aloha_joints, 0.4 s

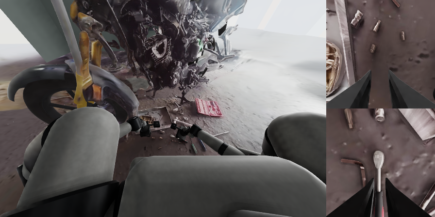R joints -2 30 -38 -98 -16 41 -38, 439 -62 41, 18 39 -91, 91 -42 0, 19. L joints -10 56 -41 -122 -17 48 -53, 407 164 130, 6 -22 -97, -98 -22 -1, 28. Torso joints 16. Base. Camera 67 59 750, 70 0 -71, 0 -100 0
[-0.169, 0.973, -0.724, -2.128, -0.301, 0.838, -0.918, 0.32, -0.035, 0.518, -0.663, -1.715, -0.281, 0.722, -0.661, 0.21, 0.016, 0.000, 0.000, 0.000]

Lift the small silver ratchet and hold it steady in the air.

[-0.169, 0.973, -0.724, -2.128, -0.301, 0.838, -0.918, 0.31, -0.026, 0.508, -0.663, -1.687, -0.288, 0.703, -0.656, 0.22, 0.016, 0.000, 0.000, 0.000]
